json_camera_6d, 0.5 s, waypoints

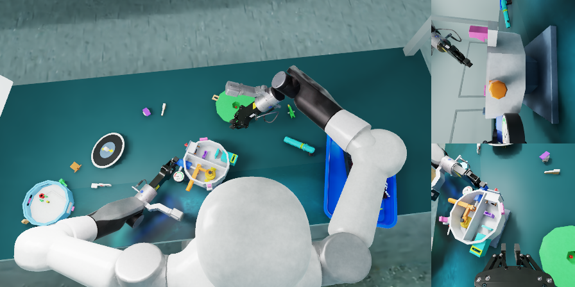R 65 -72 1183, -63 42 65, 1 -83 55, 16. L -154 72 1244, 59 -70 41, -4 48 88, 24. Camera 1260, -1 -36 -93
{"right": {"position": [0.065, -0.072, 1.183], "rotation": [-0.776, -0.356, -0.520, 0.011, -0.833, 0.553], "gripper": 0.016}, "left": {"position": [-0.154, 0.072, 1.244], "rotation": [0.808, 0.531, -0.255, -0.041, 0.482, 0.875], "gripper": 0.024}}

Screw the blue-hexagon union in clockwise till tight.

{"right": {"position": [0.066, -0.072, 1.183], "rotation": [-0.772, -0.354, -0.527, 0.009, -0.836, 0.548], "gripper": 0.016}, "left": {"position": [-0.153, 0.071, 1.242], "rotation": [0.807, 0.534, -0.252, -0.038, 0.473, 0.880], "gripper": 0.038}}
